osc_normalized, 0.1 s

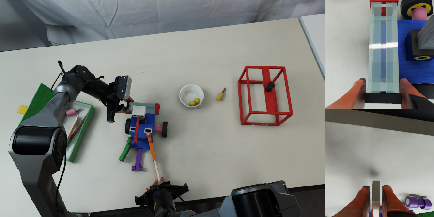R 99 25 26, 57 6 -82, -12 99 -1, 6. L 367 99 73, -13 -55 -82, -97 23 0, 31. Camera 9 -5 867, 39 -1 -92, -12 -99 -4

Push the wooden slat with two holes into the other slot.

[-0.018, -0.003, 0.000, 0.000, 0.000, 0.000, 1.00, 0.000, 0.000, 0.000, 0.000, 0.000, 0.000, 1.00]
